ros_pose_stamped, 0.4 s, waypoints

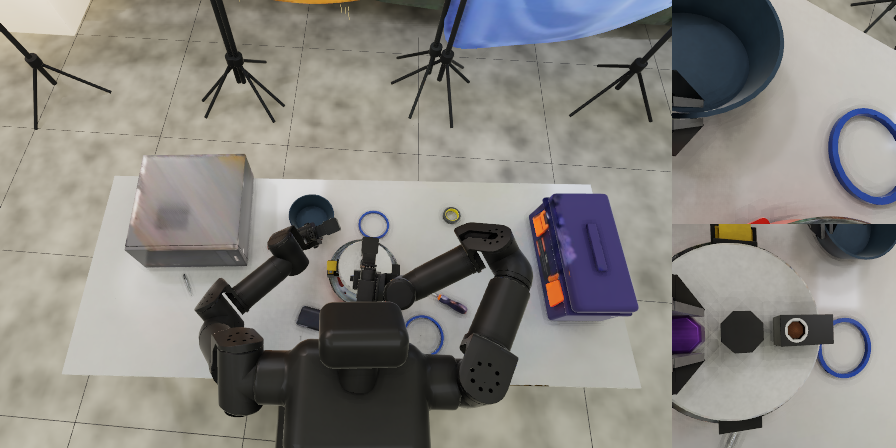R 308 -46 189, 36 -3 -93, -7 -100 1, 28. L 501 117 57, 45 -25 -86, -86 -40 -33, 8. Camera -19 35 1404, 38 1 -92, 3 -100 0
right_pose: {position: {x: 0.3083, y: -0.0456, z: 0.1892}, orientation: {x: 0.982, y: -0.034, z: 0.185, w: 0.011}}
right_gripper: {position: 0.0283}
left_pose: {position: {x: 0.5009, y: 0.1167, z: 0.0569}, orientation: {x: -0.795, y: 0.546, z: -0.265, w: 0.023}}
left_gripper: {position: 0.0084}

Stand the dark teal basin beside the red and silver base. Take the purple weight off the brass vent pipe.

right_pose: {position: {x: 0.3351, y: -0.0591, z: 0.2235}, orientation: {x: 0.983, y: 0.011, z: 0.183, w: -0.014}}
right_gripper: {position: 0.0000}
left_pose: {position: {x: 0.4470, y: 0.1380, z: 0.0785}, orientation: {x: -0.744, y: 0.612, z: -0.268, w: 0.001}}
left_gripper: {position: 0.0000}
